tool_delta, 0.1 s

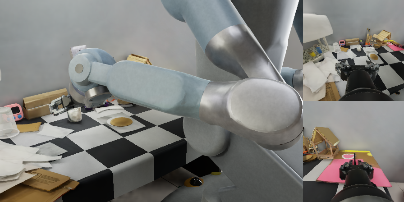R 135 468 1459, -62 37 69, 75 0 67, 27. L -213 355 884, -33 59 74, 90 -5 44, 104. Camera 484, 0 34 94, 100 -1 0

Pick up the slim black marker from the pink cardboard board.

R500500500500500500495
